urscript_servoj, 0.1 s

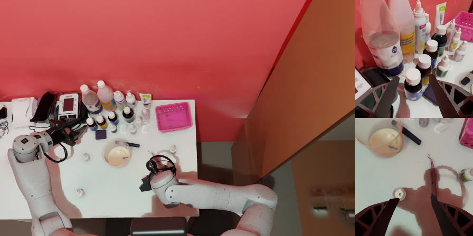R joints -54 -62 18 -127 113 41 -89, 303 47 114, 39 24 -89, 52 -86 -1, 51. L joints 74 -57 -105 -66 4 14 -73, 521 353 115, 62 -58 -53, -68 -73 1, 48. Camera 45 -37 1310, 38 -1 -92, -2 -100 1
servoj([-0.9354, -1.0853, 0.3091, -2.2169, 1.9712, 0.7175, -1.5554]) # right
rq_move(98) # right
servoj([1.2906, -0.9868, -1.8369, -1.1472, 0.0655, 0.2367, -1.2703]) # left
rq_move(108) # left

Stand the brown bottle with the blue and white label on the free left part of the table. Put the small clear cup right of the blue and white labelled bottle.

servoj([-0.8473, -1.1302, 0.1945, -2.1625, 1.9862, 0.6431, -1.5374]) # right
rq_move(107) # right
servoj([1.2663, -0.9752, -1.8161, -1.1101, 0.0659, 0.2187, -1.2790]) # left
rq_move(109) # left
